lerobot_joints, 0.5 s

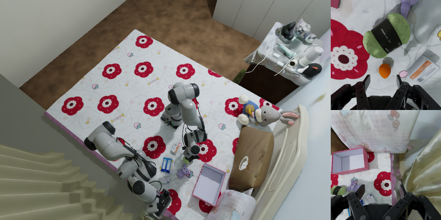R joints -6 -63 -5 -158 1 123 -9, 352 -359 432, 48 0 -88, -1 -100 -1, 90. L joints -22 -5 -14 -159 5 139 9, 262 132 82, -16 20 -97, -75 -66 -1, 70. Camera 296 -279 1729, -24 32 -91, 80 60 0
{"right_j1.pos": -6.2, "right_j2.pos": -62.7, "right_j3.pos": -5.1, "right_j4.pos": -158.2, "right_j5.pos": 0.7, "right_j6.pos": 123.3, "right_j7.pos": -9.4, "right_grip.pos": 100, "left_j1.pos": -22.2, "left_j2.pos": -4.7, "left_j3.pos": -13.8, "left_j4.pos": -158.8, "left_j5.pos": 4.7, "left_j6.pos": 139.3, "left_j7.pos": 8.5, "left_grip.pos": 78}

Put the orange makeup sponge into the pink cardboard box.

{"right_j1.pos": -6.2, "right_j2.pos": -62.7, "right_j3.pos": -5.1, "right_j4.pos": -158.2, "right_j5.pos": 0.7, "right_j6.pos": 123.3, "right_j7.pos": -9.4, "right_grip.pos": 100, "left_j1.pos": -21.8, "left_j2.pos": 5.7, "left_j3.pos": -11.6, "left_j4.pos": -160.1, "left_j5.pos": 7.9, "left_j6.pos": 150.2, "left_j7.pos": 8.7, "left_grip.pos": 79}
